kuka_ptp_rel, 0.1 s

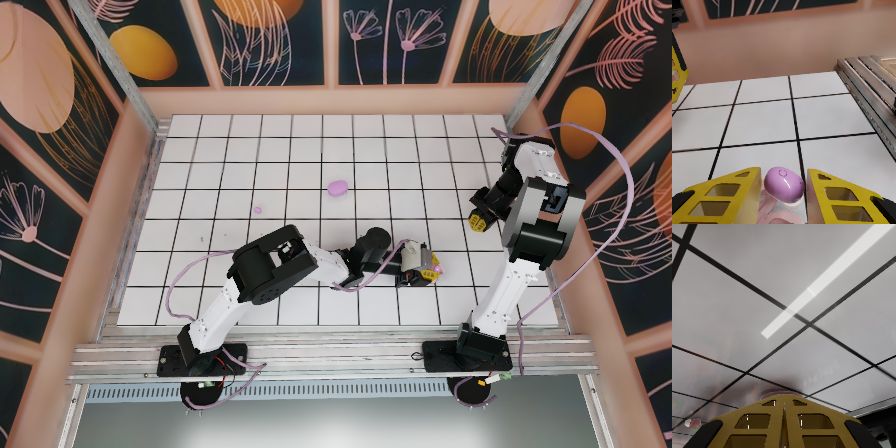R joints -18 117 91 -84 -12 30, 302 -365 83, -26 30 -92, -77 -64 1, 0. L joints -63 132 69 51 31 12, 190 -241 84, -7 -98 -18, -99 9 -9, 20. Camera -164 1 953, 48 -1 -88, -2 -100 0

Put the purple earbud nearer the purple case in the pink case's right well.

L: PTP_REL {A1 0.00, A2 0.14, A3 -0.11, A4 0.27, A5 -0.07, A6 0.13}
L: GRIP(16.3)
